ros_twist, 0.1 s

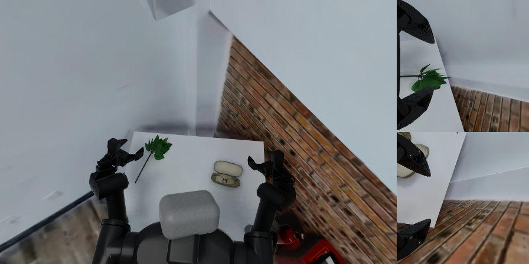R 479 -319 189, 75 30 -59, 37 -93 0, 92. L 481 314 198, 78 -30 -55, -36 -93 -1, 92. Camera 33 -28 1309, 44 2 -90, 7 -100 2

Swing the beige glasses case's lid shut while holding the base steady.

right_twist: {linear: {x: -0.012, y: 0.004, z: -0.025}, angular: {x: -0.05, y: 0.07, z: 0.31}}
right_gripper: {position: 0.092}
left_twist: {linear: {x: -0.040, y: -0.124, z: -0.055}, angular: {x: -0.14, y: 0.01, z: -0.41}}
left_gripper: {position: 0.092}
